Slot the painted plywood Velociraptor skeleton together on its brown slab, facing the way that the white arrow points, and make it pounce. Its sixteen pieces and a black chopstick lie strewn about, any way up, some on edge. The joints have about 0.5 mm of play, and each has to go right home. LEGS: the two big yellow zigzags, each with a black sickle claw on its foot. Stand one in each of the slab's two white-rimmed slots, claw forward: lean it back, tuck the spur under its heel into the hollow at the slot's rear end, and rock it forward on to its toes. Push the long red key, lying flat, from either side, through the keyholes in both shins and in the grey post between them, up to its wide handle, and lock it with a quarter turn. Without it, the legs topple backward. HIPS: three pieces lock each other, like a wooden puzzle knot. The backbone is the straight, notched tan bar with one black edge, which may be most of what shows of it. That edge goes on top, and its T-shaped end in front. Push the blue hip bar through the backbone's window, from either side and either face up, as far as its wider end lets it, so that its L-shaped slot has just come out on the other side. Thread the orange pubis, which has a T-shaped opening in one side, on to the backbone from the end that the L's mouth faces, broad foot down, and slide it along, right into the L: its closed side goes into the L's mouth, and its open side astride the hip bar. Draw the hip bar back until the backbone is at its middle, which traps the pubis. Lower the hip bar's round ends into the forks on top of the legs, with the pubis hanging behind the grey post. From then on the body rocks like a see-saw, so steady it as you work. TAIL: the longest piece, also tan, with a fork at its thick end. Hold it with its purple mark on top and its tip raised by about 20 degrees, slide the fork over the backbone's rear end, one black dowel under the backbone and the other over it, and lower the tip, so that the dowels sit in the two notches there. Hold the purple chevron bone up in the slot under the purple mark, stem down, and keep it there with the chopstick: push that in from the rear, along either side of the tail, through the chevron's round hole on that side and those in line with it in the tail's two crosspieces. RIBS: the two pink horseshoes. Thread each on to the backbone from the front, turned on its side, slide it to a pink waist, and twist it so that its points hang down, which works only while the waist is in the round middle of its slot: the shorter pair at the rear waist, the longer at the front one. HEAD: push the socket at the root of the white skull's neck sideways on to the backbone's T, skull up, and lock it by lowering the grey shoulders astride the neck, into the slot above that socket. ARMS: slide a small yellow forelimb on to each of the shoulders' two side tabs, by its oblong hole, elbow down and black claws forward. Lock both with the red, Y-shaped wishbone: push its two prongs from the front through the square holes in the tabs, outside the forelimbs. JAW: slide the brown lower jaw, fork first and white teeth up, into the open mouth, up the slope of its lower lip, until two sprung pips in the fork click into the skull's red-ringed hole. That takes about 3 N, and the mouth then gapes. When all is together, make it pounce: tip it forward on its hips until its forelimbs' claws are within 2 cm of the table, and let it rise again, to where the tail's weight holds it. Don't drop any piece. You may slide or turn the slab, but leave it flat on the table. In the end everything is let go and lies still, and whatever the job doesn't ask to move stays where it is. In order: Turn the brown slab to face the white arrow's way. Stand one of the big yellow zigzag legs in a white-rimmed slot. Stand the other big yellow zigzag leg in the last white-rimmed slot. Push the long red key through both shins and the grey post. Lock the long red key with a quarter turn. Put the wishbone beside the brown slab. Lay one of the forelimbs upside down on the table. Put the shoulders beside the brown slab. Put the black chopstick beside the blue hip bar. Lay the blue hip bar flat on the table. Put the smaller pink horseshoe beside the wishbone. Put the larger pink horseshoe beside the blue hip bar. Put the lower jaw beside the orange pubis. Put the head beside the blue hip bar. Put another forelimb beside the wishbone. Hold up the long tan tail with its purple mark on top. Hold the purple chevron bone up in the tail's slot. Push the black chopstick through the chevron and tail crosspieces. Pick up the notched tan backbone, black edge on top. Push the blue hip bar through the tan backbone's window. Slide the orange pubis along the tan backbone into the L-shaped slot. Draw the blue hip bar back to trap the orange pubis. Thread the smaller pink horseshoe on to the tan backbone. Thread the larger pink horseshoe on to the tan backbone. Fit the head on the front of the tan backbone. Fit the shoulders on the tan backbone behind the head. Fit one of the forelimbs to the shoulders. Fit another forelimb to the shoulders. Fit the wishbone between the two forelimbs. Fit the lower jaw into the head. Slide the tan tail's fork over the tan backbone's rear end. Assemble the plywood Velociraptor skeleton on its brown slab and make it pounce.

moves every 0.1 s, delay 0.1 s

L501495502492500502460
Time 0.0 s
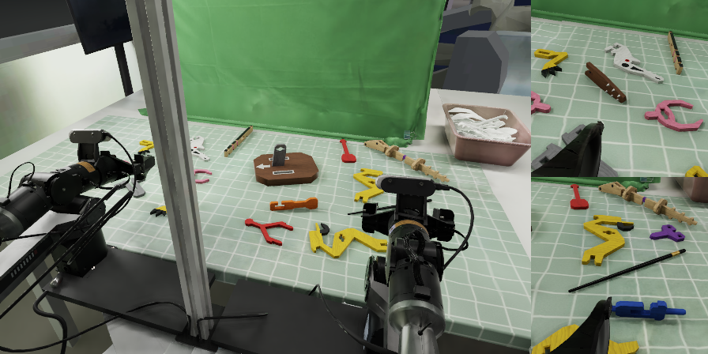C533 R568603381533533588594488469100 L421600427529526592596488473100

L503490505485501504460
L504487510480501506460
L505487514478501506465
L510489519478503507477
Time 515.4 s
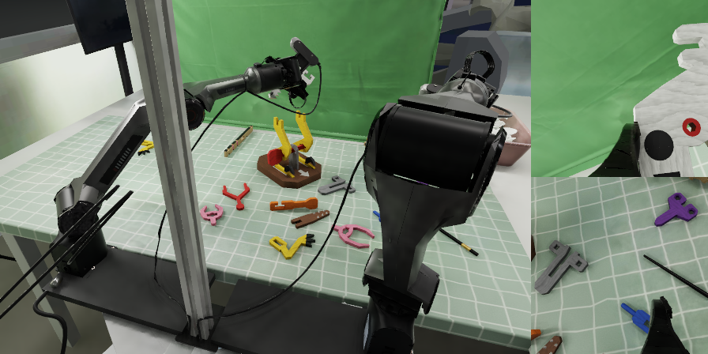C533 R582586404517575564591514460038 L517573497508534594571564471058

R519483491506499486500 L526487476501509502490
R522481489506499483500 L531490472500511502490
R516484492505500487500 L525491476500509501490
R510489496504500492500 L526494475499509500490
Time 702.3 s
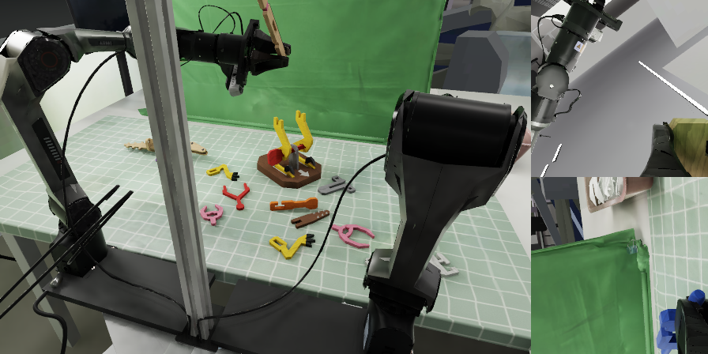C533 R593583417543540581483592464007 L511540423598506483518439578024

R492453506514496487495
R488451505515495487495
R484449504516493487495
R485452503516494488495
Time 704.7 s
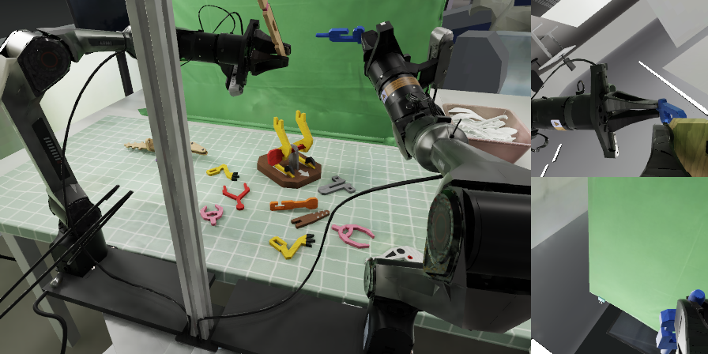C533 R544529412483460590528586543007 L511540423598506483518439578024

R475479478510490494495
R478482480509492495495
R482483483508493496495
R488485486507495497495
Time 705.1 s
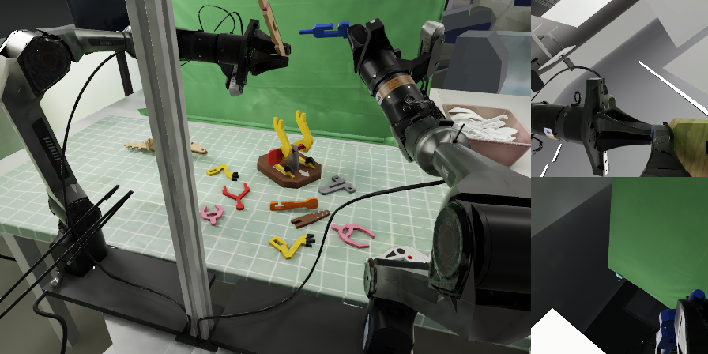C533 R536526408472456585527582551007 L511540423598506483518439578024

R489486489506497498495
R490487491505498498495
R491488493505500499495
R493489495504501499495
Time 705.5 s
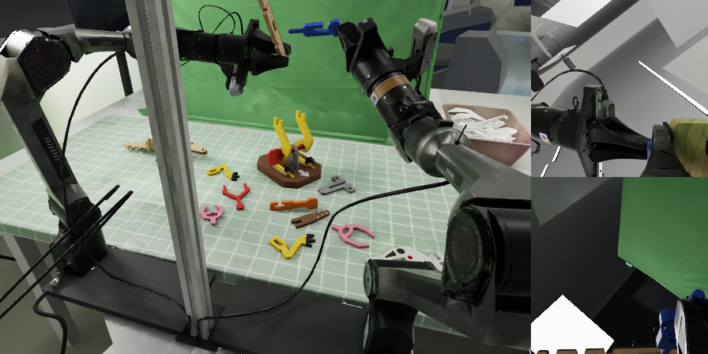C533 R532525406466455583527580554007 L511540423598506483518439578024

R494490496504501499495
R496491496503501500495
R499490496503501500495
R501490496503502500495
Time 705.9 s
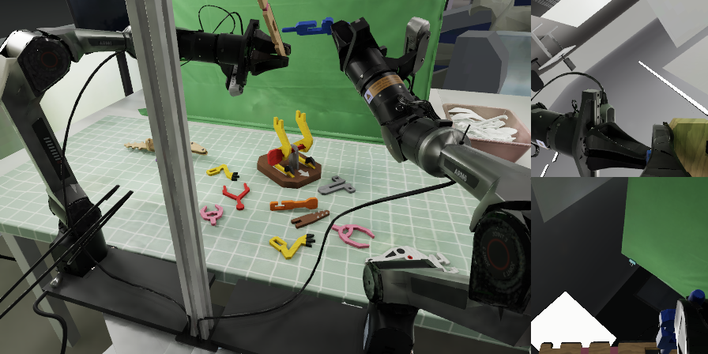C533 R529524406466454582527578556007 L511540423598506483518439578024

R502490496503502500495
R503490495503502500495
R503490495
R502490495
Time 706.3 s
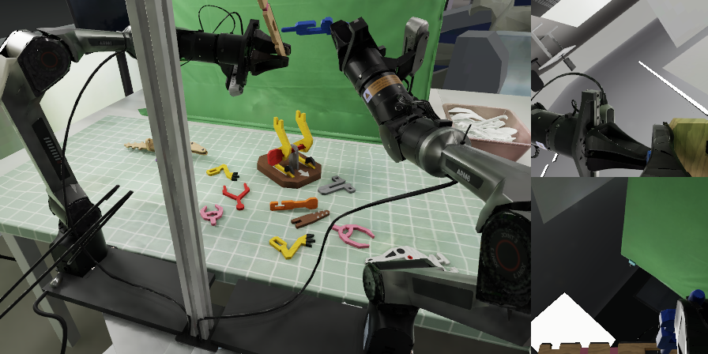C533 R529524406466454582527578556007 L511540423598506483518439578024

R502491496
R501492497
R501493497
R500496498
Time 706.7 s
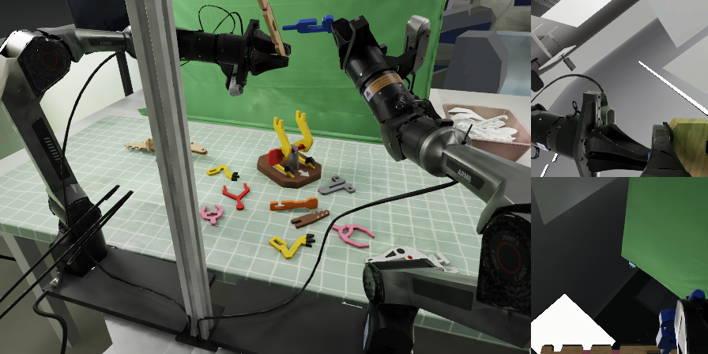C533 R529523406467453582528578556007 L511540423598506483518439578024

R500498499
hold
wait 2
R497500501
R494500501
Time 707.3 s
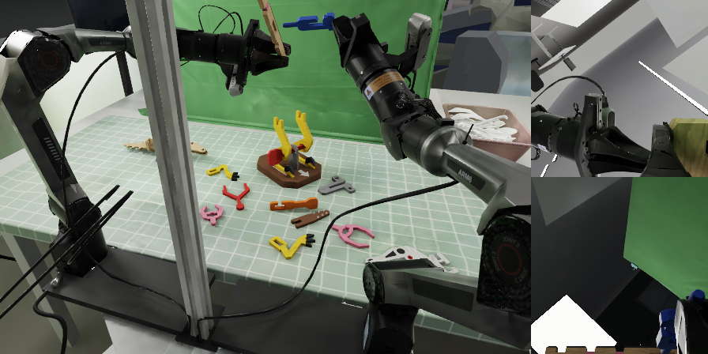C533 R529522405467452581528577557007 L511540423598506483518439578024

R495501502
R495501502501501500495
R494501502
R495501502
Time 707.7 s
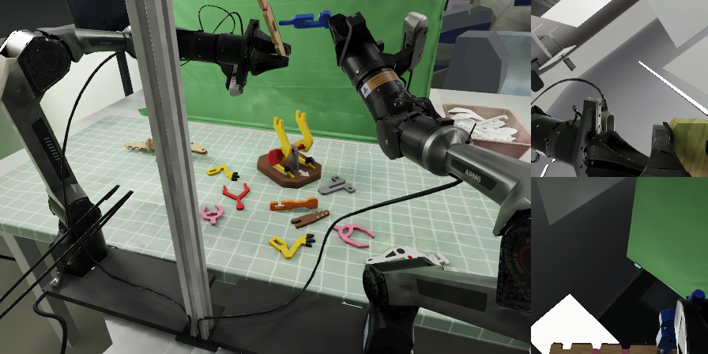C533 R527521405467451580528576558007 L511540423598506483518439578024

R498503503
R499504504
R499504504
R499504504
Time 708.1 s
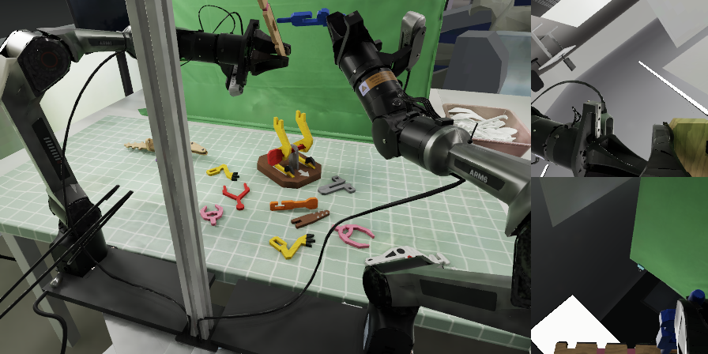C533 R527521404468449580527576559007 L511540423598506483518439578024

R499504504
R499503503
R499502501
hold
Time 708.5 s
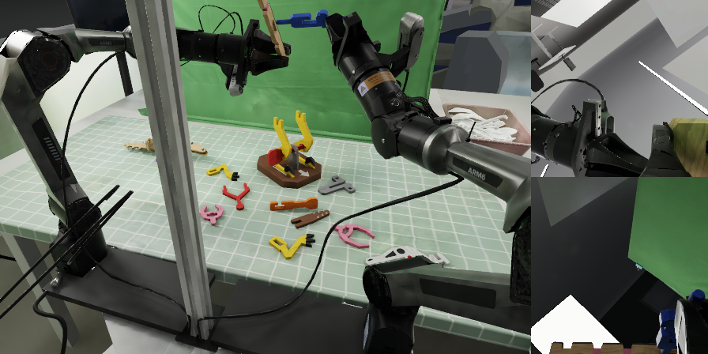C533 R526521405467450580527576558007 L511540423598506483518439578024

hold
hold
R499503501499498500495
R499504502499496500495
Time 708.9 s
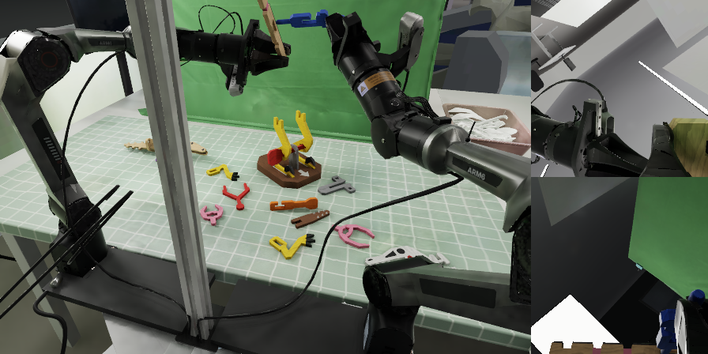C533 R526521405467450580528576559007 L511540423598506483518439578024

R499506503498495499495
R498507503497494499495
R495506502498495499495
R493504502498497500495
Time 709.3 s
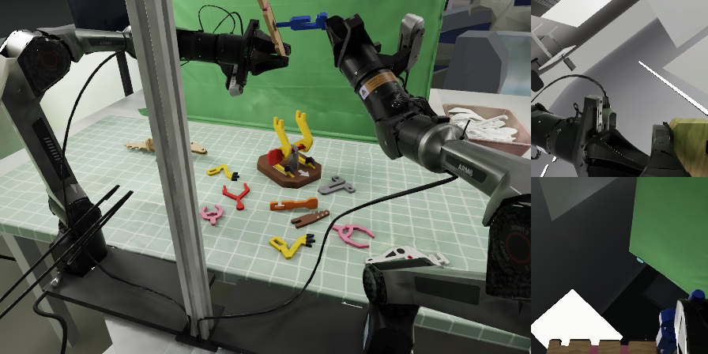C533 R526523406463451579525577559007 L511540423598506483518439578024

R492502502
R492502503
R500500500500500500495
R500500500 L502502500
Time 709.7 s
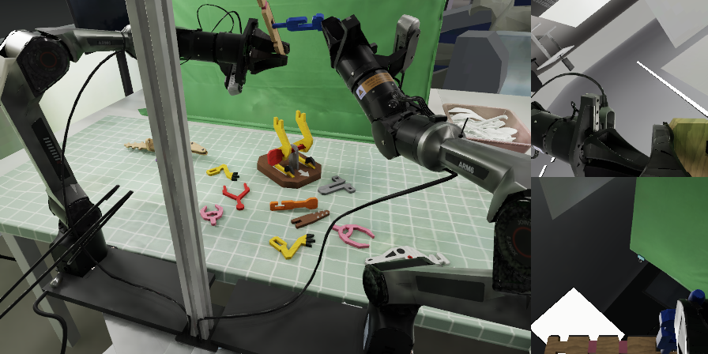C533 R525523406464451579524577559007 L510540423598506483517440578024

L502502499
L501501500
hold
R502499498500503499495
R506497497501506498495 L500501499
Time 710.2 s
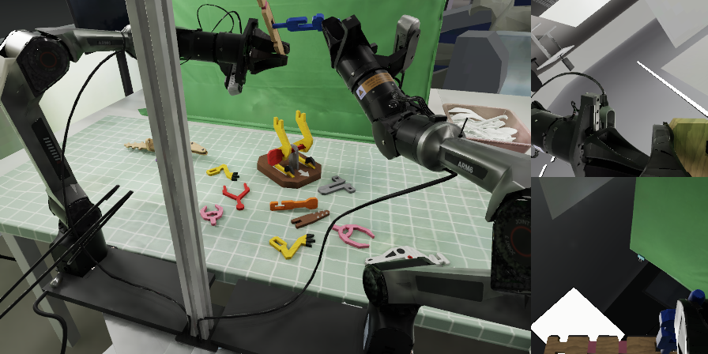C533 R525523406463451579524577559007 L510540423598506483517440578024

R508497499501504498495 L498501501
R510497503 L496500504500498500490
R505495509499496500495 L491498509500495501490
R498491512501492500495 L486497514500492501490
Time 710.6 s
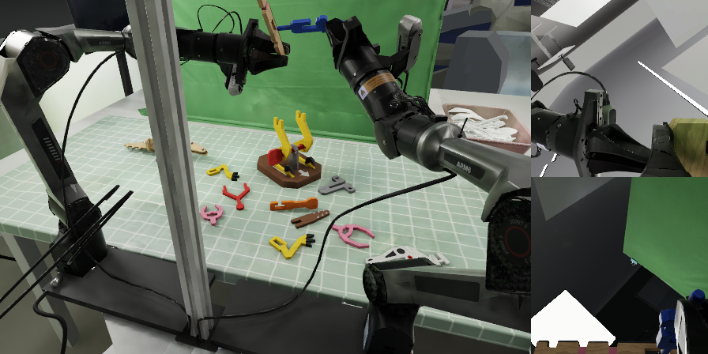C533 R527523407465452581528577557007 L511540423598507483517440578024

R492490518501489501495 L481493519500488500490
R490491521501489501495 L480492521500487500490
R493492516501492501495 L484493517500489500490
R494492513502494501495 L486494515500491500490
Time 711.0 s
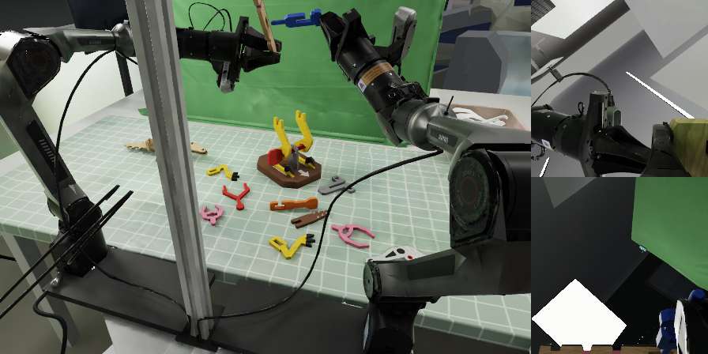C533 R524522413456453576521577560007 L506539427599507492511439579024

R495493512501495501495 L487495513499492500490
R496493511501495501495 L487495513499492500490
R497493508501496501495 L489496511500493500490
R497494506501497501495 L490496509500494500490
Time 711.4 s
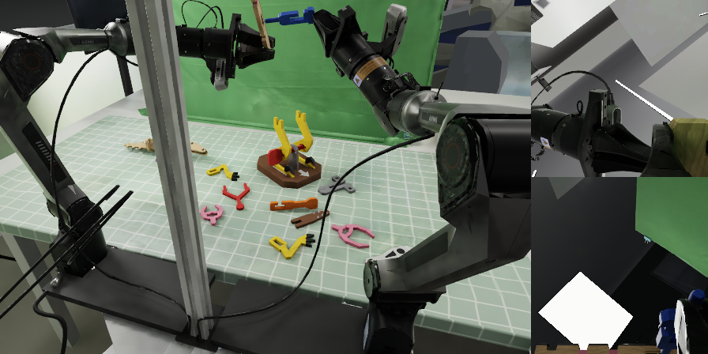C533 R522522418451453574517578561007 L504538430600507499506440579024

R496494505501498501495 L491496508500495500490
R495495505501498501495 L491496508500495500490
R496495504 L492496507500495500490
R496495502 L493497506500496500490
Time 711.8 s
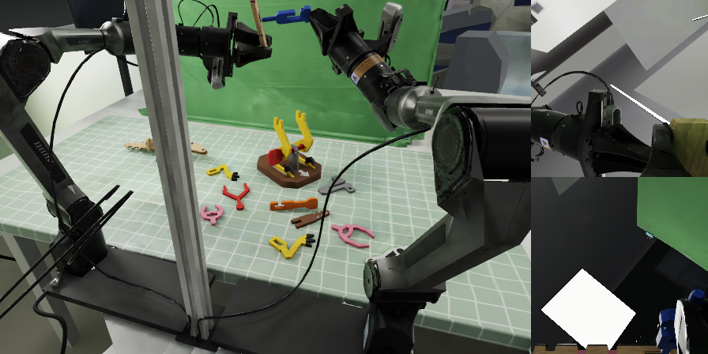C533 R521521420450453572515578561007 L502538432600508502503439579024

R496495500 L494497505500497500490
R498495500 L495497504
R500495501 L495497504
R502496501 L495497503
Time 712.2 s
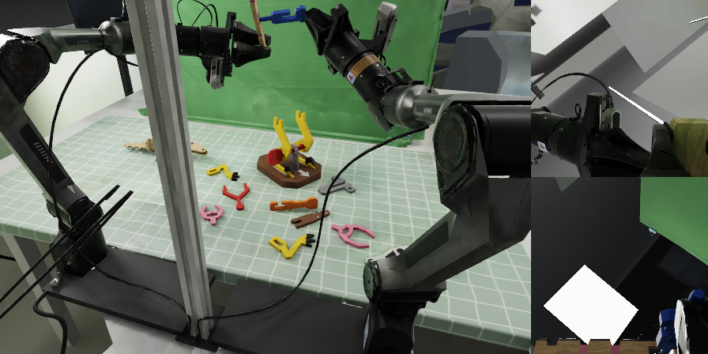C533 R519521420448453571515577562007 L502538432600508503503439579024

R502496501 L496497503
R502496501 L498498502
R502496501 L499499502
R503497501
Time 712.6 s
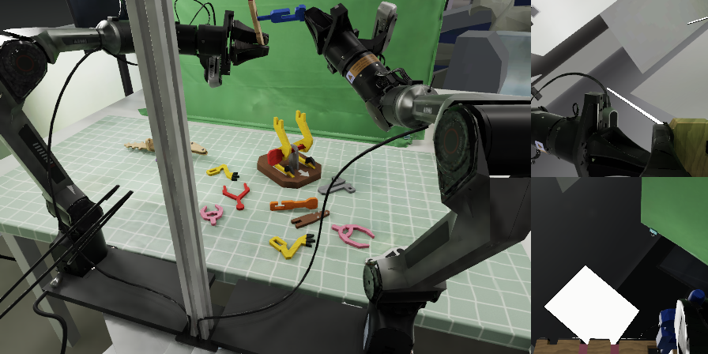C533 R519521420449452571514577562007 L501537433600508504502439579024

R502498501
hold
hold
hold
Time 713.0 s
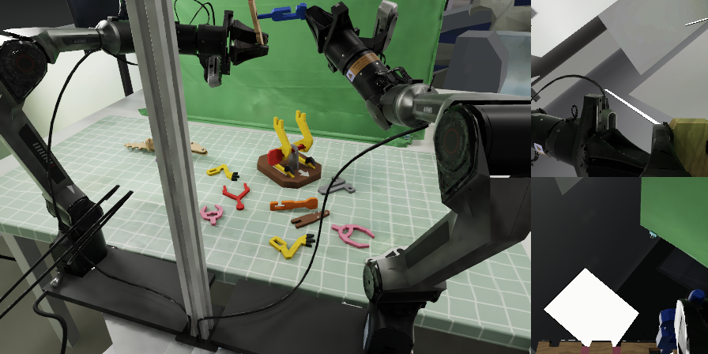C533 R519520421450452572515577562007 L501537433600508505501439579024

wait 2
R499499497
R498499495501500501495
R497499496
R497500497
R496502498
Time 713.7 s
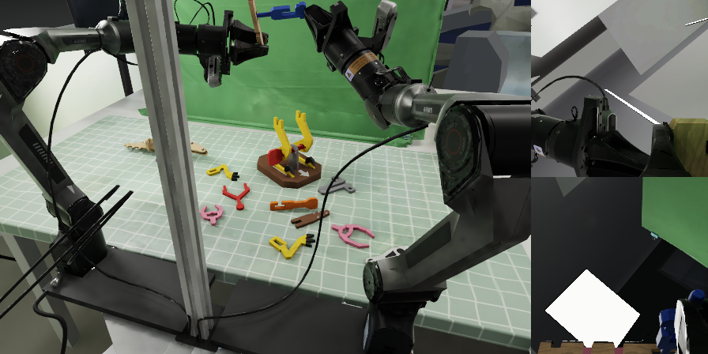C533 R519520421450451572514577562007 L501537433600508505501439580024

R494503498
R492503498
R491503499
R492504500
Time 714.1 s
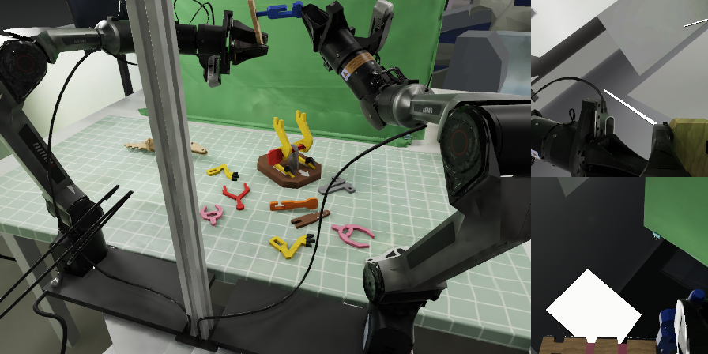C533 R517520420450450571514576563007 L500537433600508505500440580024

R492504501
R492505501
R492505502
R495505502
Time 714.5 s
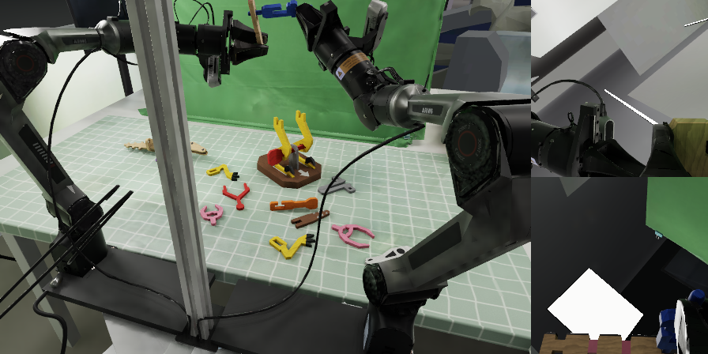C533 R514519420450450571514576564007 L500537433600508505500439580024

R497506502
R498505502
R498505502
R498505502
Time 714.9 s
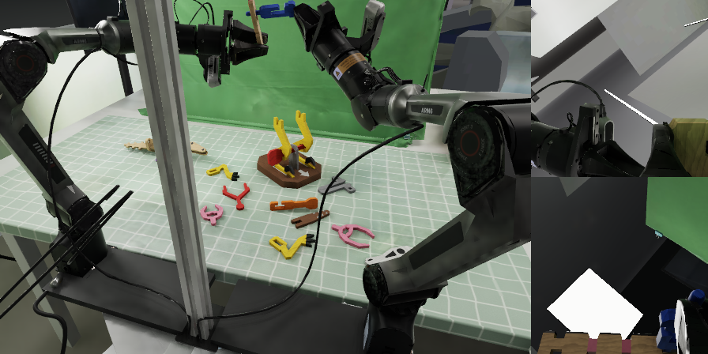C533 R514519420451450571514576564007 L500537433600508505501439580024

R498505502
R499505502
R499504501
R499503501
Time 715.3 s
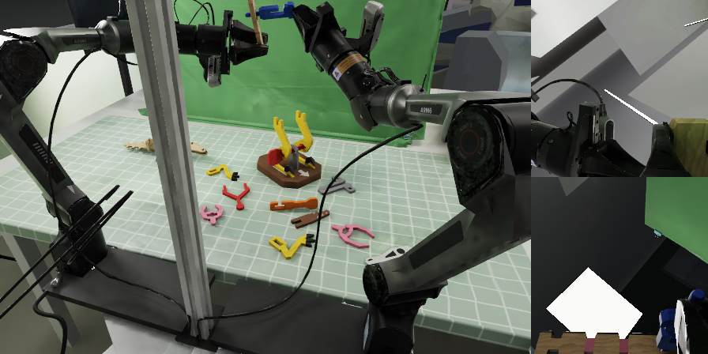C533 R513520420450450571514576563007 L500537433600508505501439580024

R500502500
R500502500
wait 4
R498501501
R497501502
R495501502
R494501502
R493500501
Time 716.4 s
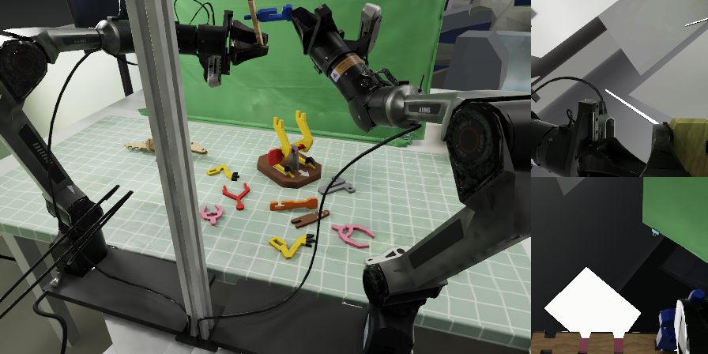C533 R513521421450451571514577562007 L500537433600508505501439579024

R492500501
R492499501
R491499501
R491499501
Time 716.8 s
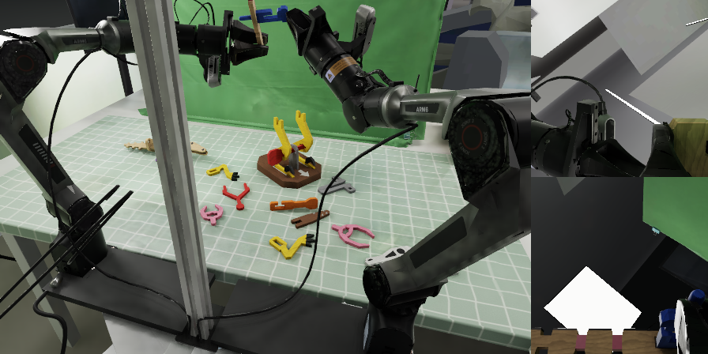C533 R510522421450451571513577562007 L500537433600508505501439579024

R491499502
R493499502
R495498501
R497498501
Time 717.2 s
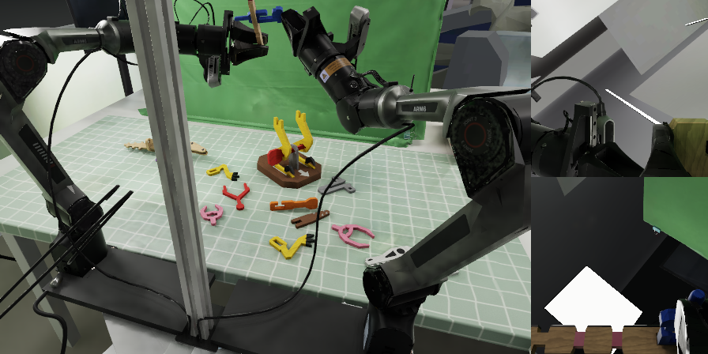C533 R508522421451450571513577562007 L500537433600508505501439579024

R498498501
R498498501
R498498501
R499498501
R500498501
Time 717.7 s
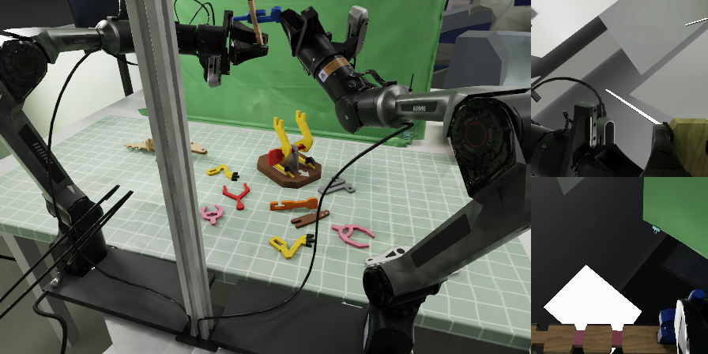C533 R508522421450451572514577562007 L500537433600508505501439579024

R500498500
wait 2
R499499500
R497499499
R494500499
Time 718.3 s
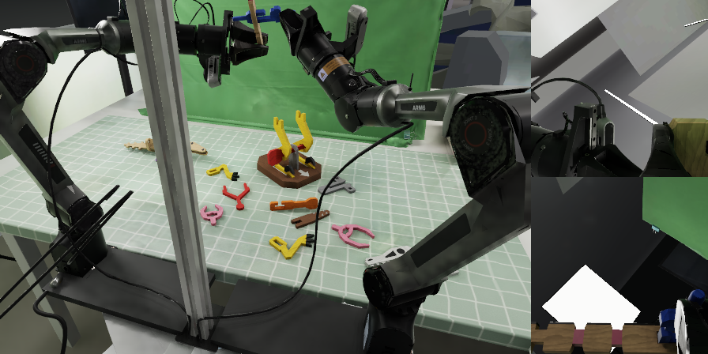C533 R507522422450451572514577562007 L500537433600508505501439580024

R491500500
R491500500
R500500500
R500500500
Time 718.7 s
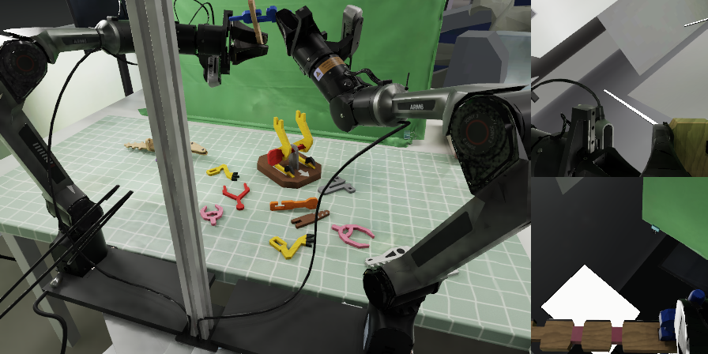C533 R506522422451451572514577562007 L500537434600508505500439580024

hold
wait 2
R497500499
R494500499
R493500500
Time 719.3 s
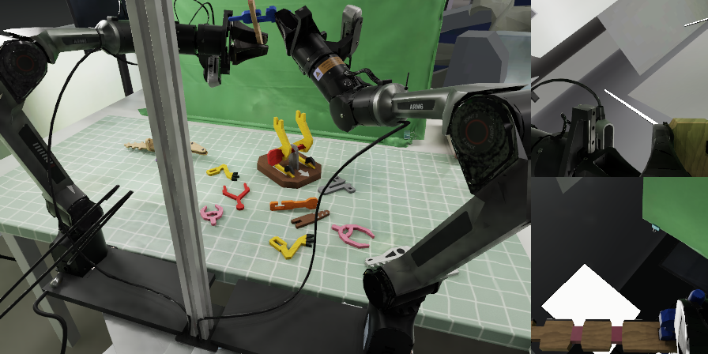C533 R505522422450451572514577562007 L500537434600508505500439580024

R491500500
R492500500
R492500500
R491500500
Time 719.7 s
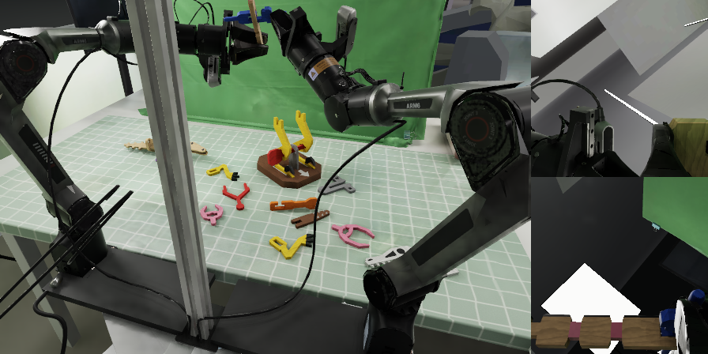C533 R503522422450451572514577562007 L500537434600508505500439580024

R492500500
R492500500
R492499500
R494499500
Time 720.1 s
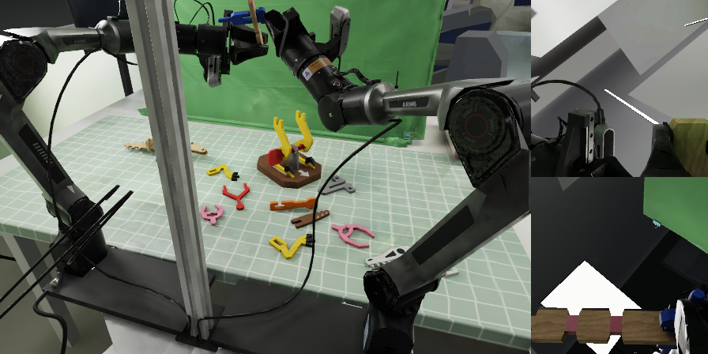C533 R500522422450451571514577563007 L500537433600508505501439580024

R497499500
R498499500
R498499500
hold
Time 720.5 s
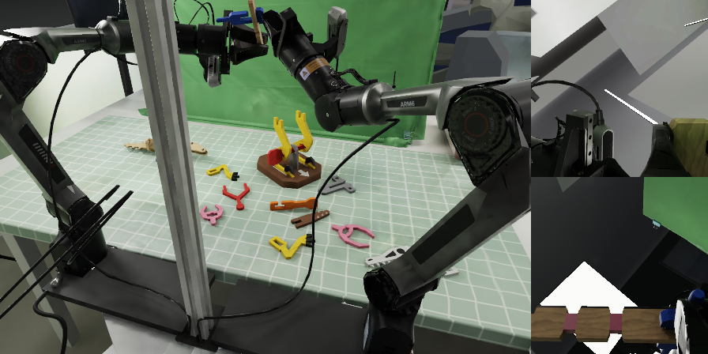C533 R500522422450451572514577562007 L500537433600508505501440580024

hold
hold
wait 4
R500499499500500501514
R500499499500500501511
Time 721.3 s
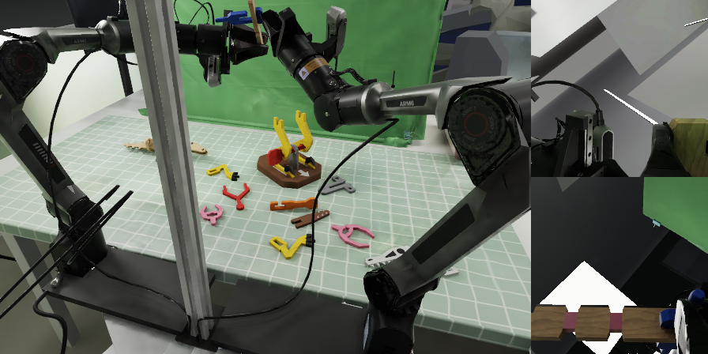C533 R499522422450451572514577562008 L500537433600508505500440580024

R500500500500500501508
R503501501
R503501501
R503500500
